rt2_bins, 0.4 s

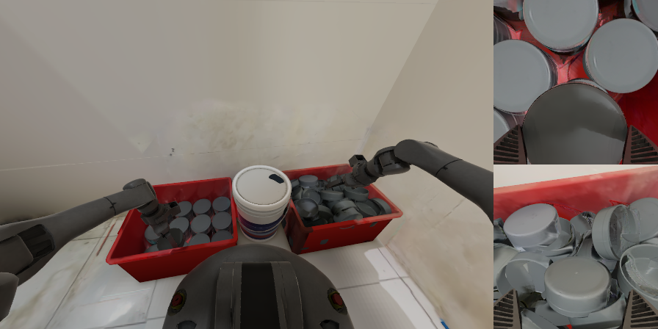R 607 -473 377, 47 -3 -88, -5 -100 1, 119. L 414 416 223, 0 0 -100, -72 -69 0, 114. Base. Camera 41 26 983, 79 0 -62, 0 -100 -1

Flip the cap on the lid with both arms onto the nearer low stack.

0 128 125 124 128 128 128 0 125 128 120 128 128 128 21 128 128 128
